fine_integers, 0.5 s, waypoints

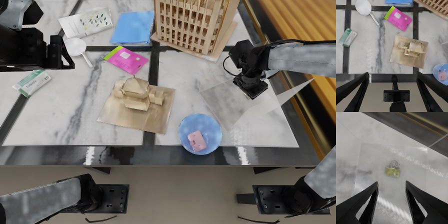R 393 -256 59, 27 -42 -87, -84 -54 -1, 58. L 270 357 306, 45 -1 -89, 3 -100 2, 98. Camera 2 77 556, 50 0 -87, 0 -100 0
39291,-25608,5850,24731,-13611,6623,5782,26959,35653,30617,30418,550,7261,9808

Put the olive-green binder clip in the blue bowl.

39175,-25747,5643,24739,-13371,6356,5812,26961,35653,30639,30416,544,7274,9820
